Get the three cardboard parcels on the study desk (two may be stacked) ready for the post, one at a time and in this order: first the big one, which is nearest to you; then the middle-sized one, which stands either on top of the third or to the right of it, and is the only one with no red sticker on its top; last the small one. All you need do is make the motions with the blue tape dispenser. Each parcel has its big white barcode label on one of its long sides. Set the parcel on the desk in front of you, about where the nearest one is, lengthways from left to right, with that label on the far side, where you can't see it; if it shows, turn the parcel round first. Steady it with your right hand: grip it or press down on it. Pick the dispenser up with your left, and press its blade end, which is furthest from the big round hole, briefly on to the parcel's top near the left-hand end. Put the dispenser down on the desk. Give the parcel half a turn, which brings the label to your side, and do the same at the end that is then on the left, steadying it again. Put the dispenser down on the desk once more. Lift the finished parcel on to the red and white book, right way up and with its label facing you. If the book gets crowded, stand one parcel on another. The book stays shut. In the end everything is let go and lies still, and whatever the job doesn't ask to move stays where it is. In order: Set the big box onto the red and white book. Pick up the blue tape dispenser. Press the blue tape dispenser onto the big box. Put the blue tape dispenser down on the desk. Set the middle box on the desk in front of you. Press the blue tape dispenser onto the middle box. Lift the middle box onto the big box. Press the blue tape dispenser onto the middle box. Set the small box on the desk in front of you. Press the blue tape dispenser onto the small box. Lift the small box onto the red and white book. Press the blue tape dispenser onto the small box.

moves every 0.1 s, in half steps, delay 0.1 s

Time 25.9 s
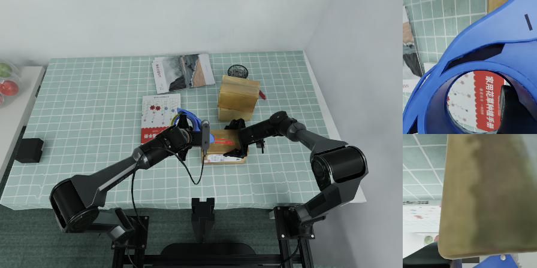C563 R521703343426567505499506400092 L492683339505588547500547412022

R500504496 L510524502
R500504496 L510524502
R502504498 L510524502
R502504498 L510524502498504504490
R500504498 L510524502498504504490
R500504498 L510524502498504504490
R500504498 L510524502498504504490
R502504498 L510524502498504504490
R502502498 L508506502498504504490
R502498498 L506488502498506504490
L488464505498504502490
L474440507
R500498496 L432456501491490486490
L396474497485478473490
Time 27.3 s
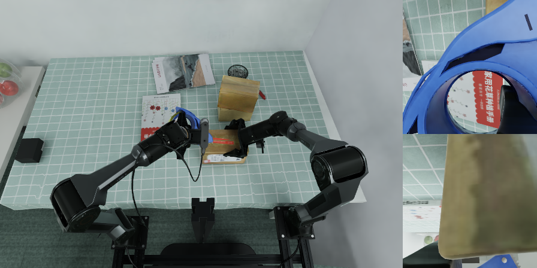C563 R521703343426567505500506400092 L487681338501591542498542409022

L401514472480462455490
L420550446474454447490
L455582438476454445490
L477598443482458447490
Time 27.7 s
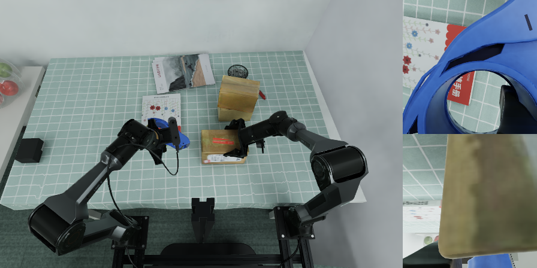C563 R521703343426567504500506400092 L468690329512596524531519407022

L495594468494472460490
L502586492505484472490
L507560514513494483490
L507542526517496489490
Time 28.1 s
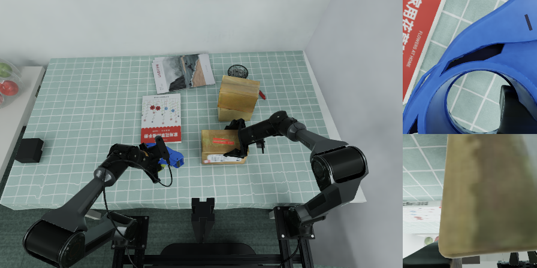C563 R521703343426568504499505400092 L466709320525595517543505410022

L507526530514498491490
L507518530514496493490
R500496500502500502490 L507510528512498495490
R500494502 L505506528512498497490
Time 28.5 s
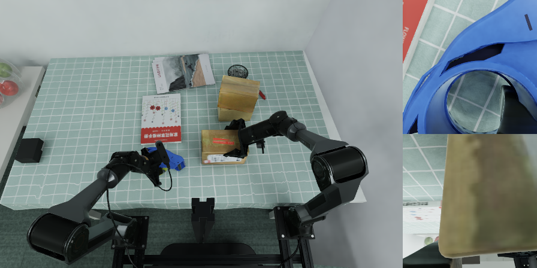C563 R521703343426568504499505400092 L467715321527595518544504410022

R489472512510506504490 L505498526512498497540
R477450521518512507490 L503494524512496499540
R446426552524520511490 L501492520510496498531
R416406582529524513490 L501492518508496498511
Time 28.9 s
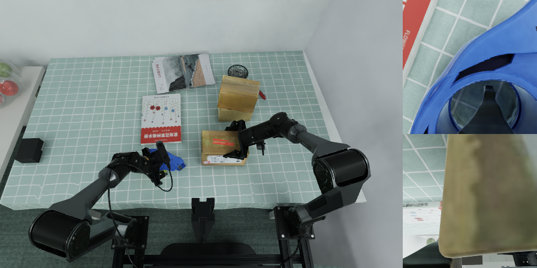C563 R519702342427568507495506400092 L467715322528594520544506410061

R385406603527526513490 L501492518508498498500
R365418606521524513490 L501492518508498498500
R352448589512518511490 L501494516506498498500
R344470575506510506490 L502494510
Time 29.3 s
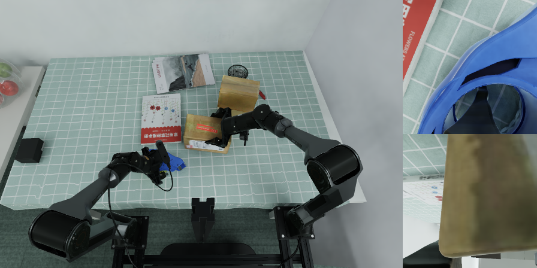C563 R500694355427565520483511402092 L467715323528593522544508411063

R339470561502498502490 L502496506
R337464555500488502490 L502496504
R344456545500476502490 L502496506
R352456535498466504490 L500498504
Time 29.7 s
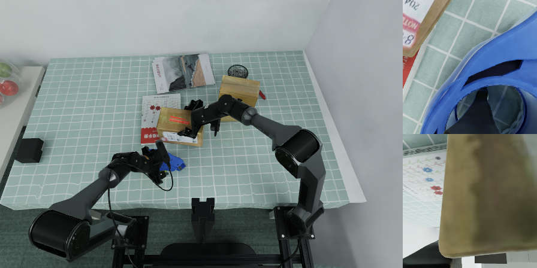C563 R474696363428569512488505401092 L467715323528593522545508411063

R383470525502466504490 L500498504
R413482516506470506490 L500498504
R448490508510480508490 L500498504
R466490506512488511490
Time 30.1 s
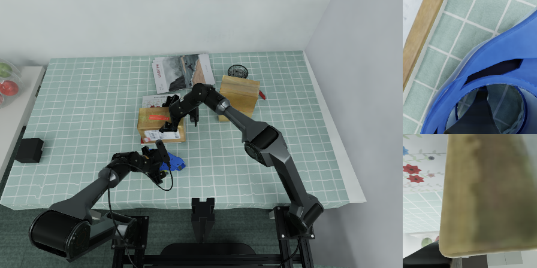C563 R459699366429570498504500400092 L467715324528593523545508411063

R478490505510494510490
R480496503510494510490
R480496503508496510490
R482498503508496508490
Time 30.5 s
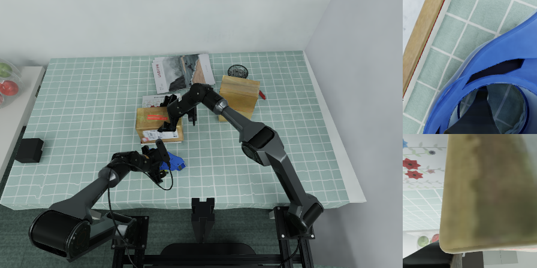C563 R458699366428569498505502400092 L467714324528593523545509411063

R484496503508496508490
R484494503508496508490
R484494503508496508490
R484494503506496508490
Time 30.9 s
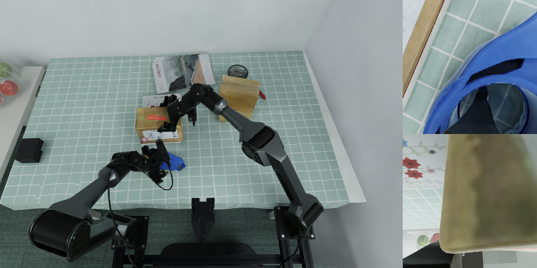C563 R458699366428569498505502400092 L467714324528593523545509411063

R484494503506496508490
R486494503506498506490
R488494501504498504490
R492494502
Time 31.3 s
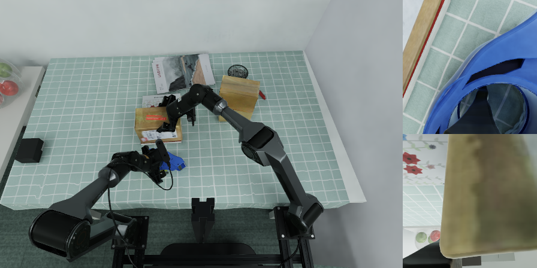C563 R456700366426568498506504400092 L467714324528593523545509411063

R496494502
R500494500
R502494500
R502494500
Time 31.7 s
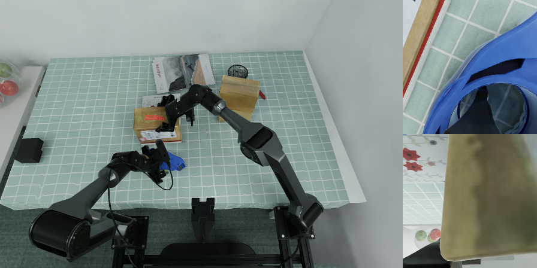C563 R456700366426567498507505400092 L467714324528593523545509411063

R502496500
R502496500
R502496500
R502496500
R500496500
R500496500
R500496502
R500496500502500500514
R500496500502500500509
R500496500502500500506
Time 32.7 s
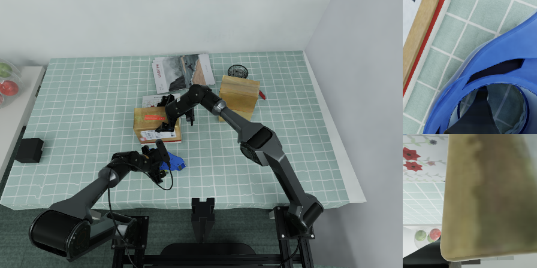C563 R456700366426567498507505400099 L467714324528593523545509411063

hold
R502496500
R502494500
R502488500
R502484500
R504478500
R504472500
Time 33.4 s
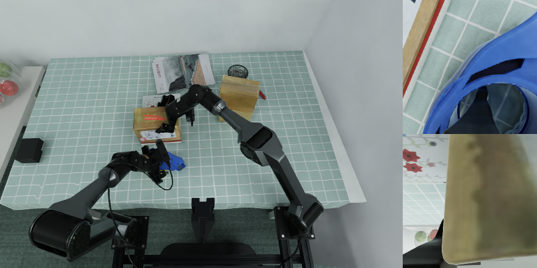C563 R456700366426568498507504400099 L467714324528593523545509411063

R504468502
R502466502
R502466502
R504466502
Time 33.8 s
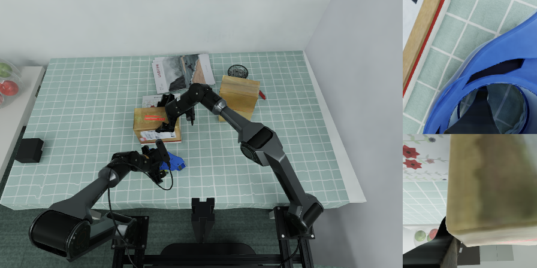C563 R456697366427568498507504400099 L467714324528593523545509411063

R504466502
R504466502
R506460504502500506500
R508454504502500510500
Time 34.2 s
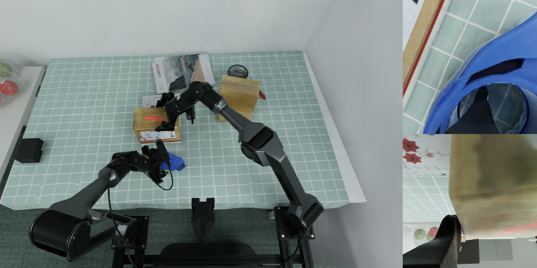C563 R456695365427568497507504400099 L467714324528593523545509411063

R526428509507498514500
R540404510509496516500
R565390521537480516500
R587384528563466513500
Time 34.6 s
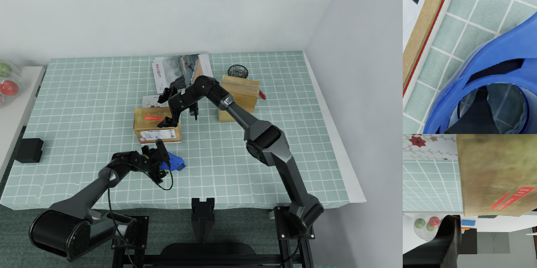C563 R464680366422562500513516402099 L467714324528593523545509411063

R599402532588450508500
R600418537598444504500
R595438534604438501500
R589448534606438499500
